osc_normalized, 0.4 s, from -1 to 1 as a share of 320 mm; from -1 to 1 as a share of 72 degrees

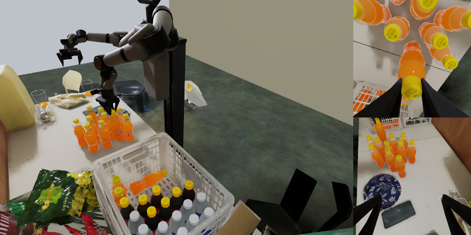R 421 -353 353, 22 80 -56, 96 -27 0, 89. L 362 132 236, -1 0 -100, -93 -37 1, 27. Base. Camera 575 1001 772, -47 -68 -56, -82 57 0

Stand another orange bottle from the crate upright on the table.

[0.000, 0.000, 0.000, 0.000, 0.000, 0.000, -0.98, 0.003, 0.002, -0.170, 0.002, 0.000, 0.001, 1.00, 0.000, 0.000, 0.000]
